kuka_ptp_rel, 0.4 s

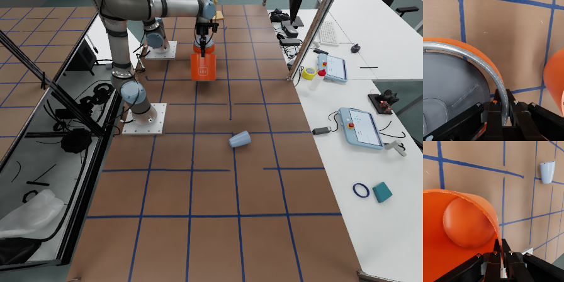R joints 130 -73 88 -81 -116 46, 371 -45 227, -1 -57 -82, 1 -82 57, 4. L joints -84 -83 -135 -53 72 5, 370 190 108, 0 -32 -95, 0 -95 32, 10. Camera 418 -1071 911, 0 50 -87, 100 -1 0

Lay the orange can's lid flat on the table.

R: PTP_REL {A1 -0.17, A2 -0.28, A3 0.40, A4 -0.54, A5 0.21, A6 -0.38}
R: GRIP(0.2)
L: PTP_REL {A1 -0.09, A2 -0.04, A3 0.00, A4 0.07, A5 0.00, A6 -0.11}
L: GRIP(0.4)
